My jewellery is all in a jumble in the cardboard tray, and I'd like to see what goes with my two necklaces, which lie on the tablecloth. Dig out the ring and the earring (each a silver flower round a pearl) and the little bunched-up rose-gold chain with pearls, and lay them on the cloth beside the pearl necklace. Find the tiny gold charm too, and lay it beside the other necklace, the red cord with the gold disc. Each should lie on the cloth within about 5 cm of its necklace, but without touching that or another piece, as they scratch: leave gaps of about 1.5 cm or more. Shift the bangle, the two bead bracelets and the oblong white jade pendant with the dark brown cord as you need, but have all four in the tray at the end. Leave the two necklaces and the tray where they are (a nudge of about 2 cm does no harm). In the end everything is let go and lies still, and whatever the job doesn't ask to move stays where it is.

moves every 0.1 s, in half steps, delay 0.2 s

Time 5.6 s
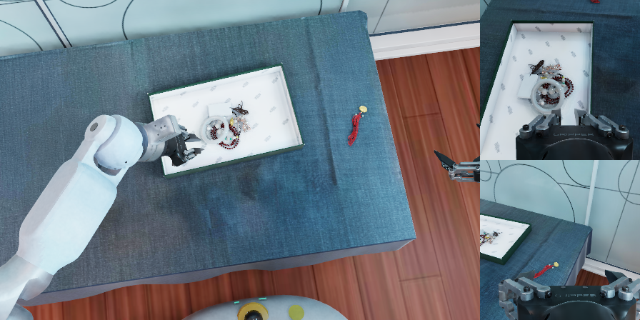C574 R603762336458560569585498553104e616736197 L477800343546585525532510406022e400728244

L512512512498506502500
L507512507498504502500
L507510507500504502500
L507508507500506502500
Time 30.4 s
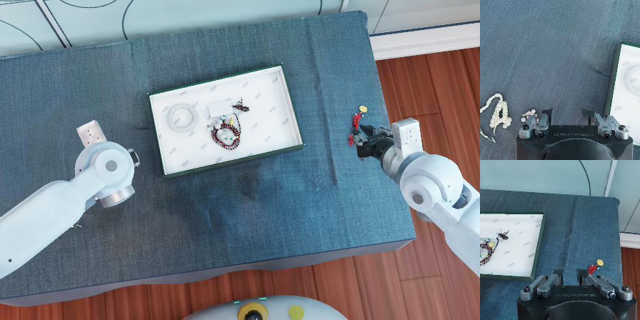C574 R557780346476578558595505532021e636716235 L431794329487595530589499545045e381696245

R429520517490506498500
R431522519490508498500
R429522517490508498500
R433522518490510498500
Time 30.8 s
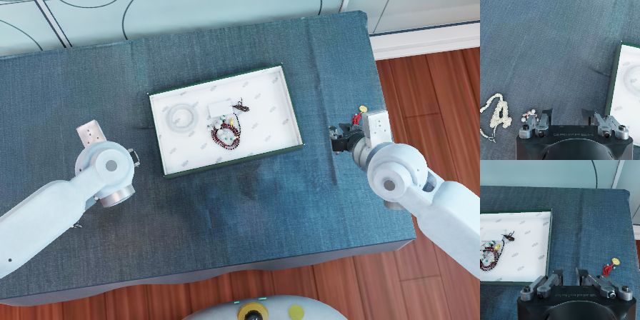C574 R546784349481582554597506526021e629721247 L431794329487595530589499545045e382696245

R461514511494506499500 Le499488506
R461514511494504499500e472498550 Le499488506
R450522515490508498500e457500565
R431522517490508498500 L500504498
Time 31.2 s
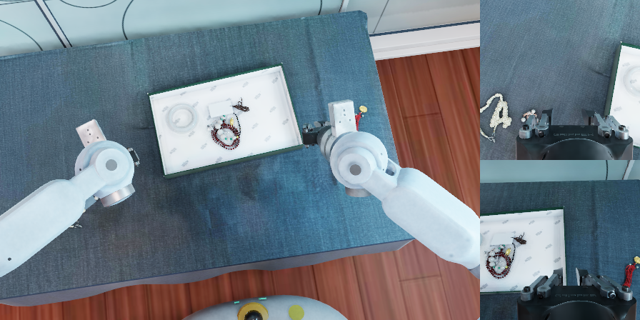C574 R535788351484585550598506520021e617729258 L431794329486595530589498546045e381695245

R435524518491510496500 L500504498
R436526516488510498500e431506562
R436526516488510498500e436492565
R470512517494506497500
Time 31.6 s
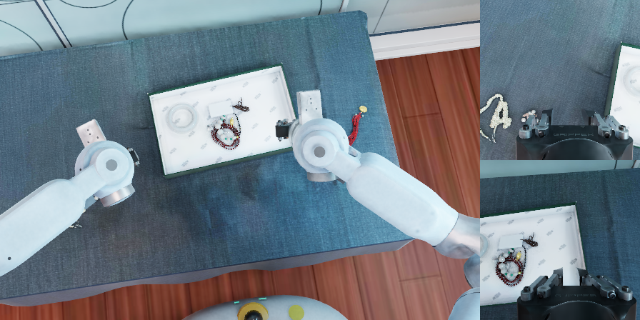C574 R521793353489589544599506513021e605732269 L431794329486595530589499545045e381695246

R463514513494506499500
R450522515491510496500e442488548
R428524513488510498500e427480559
R468514516494506497500
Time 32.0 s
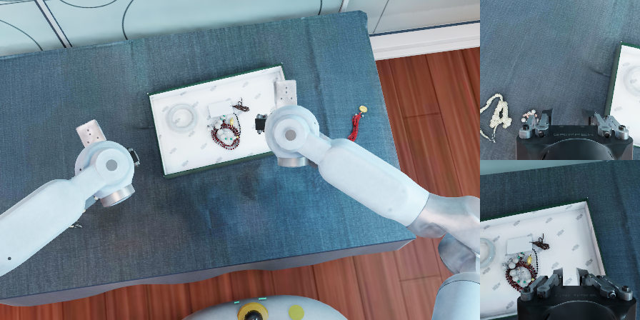C574 R512796356492592539600506507021e595731278 L431794329487595530589499545045e381695246

R473518515494506497500
R463524511493508497500e452478536
R451520509492506498500e452470539 Le501490506
R474516517496506497500 Le501490506
